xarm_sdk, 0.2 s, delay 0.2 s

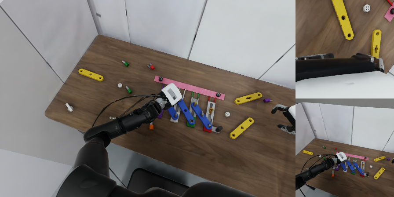R 452 -341 124, 11 25 -96, 81 54 23, 46, tips -48 125 171, -44 187 168, -39 122 101, -55 121 97, -76 122 92. L 428 122 34, 12 22 -97, 72 -69 -7, 44, tips 30 126 178, 28 186 176, 27 120 107, 46 120 106, 67 124 106. Camera 56 99 807, 42 13 -90, 31 -95 0
right.set_servo_cartesian([451.6, -341.3, 123.6, 166.6, -8.5, 125.5])
right.set_gripper_position(409)
right.move_thumb(-48.5, 124.7, 170.8)
right.move_index(-44.4, 187.0, 167.6)
right.move_middle(-39.2, 121.9, 100.5)
right.move_ring(-55.3, 121.4, 96.5)
right.move_little(-76.0, 121.6, 91.6)
left.set_servo_cartesian([427.9, 122.0, 33.9, -176.0, -14.1, 44.9])
left.set_gripper_position(390)
left.move_thumb(30.3, 125.7, 177.8)
left.move_index(28.5, 185.9, 175.5)
left.move_middle(27.4, 120.3, 106.9)
left.move_ring(46.2, 119.6, 106.3)
left.move_little(66.5, 124.0, 105.7)

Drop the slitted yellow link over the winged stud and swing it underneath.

right.set_servo_cartesian([556.1, -308.8, 67.9, 175.5, -2.5, 124.2])
right.set_gripper_position(452)
right.move_thumb(-48.5, 124.4, 170.8)
right.move_index(-44.4, 187.3, 167.6)
left.set_servo_cartesian([437.0, 203.0, 81.3, -184.6, -6.3, 46.7])
left.set_gripper_position(392)
left.move_index(28.4, 185.8, 175.5)
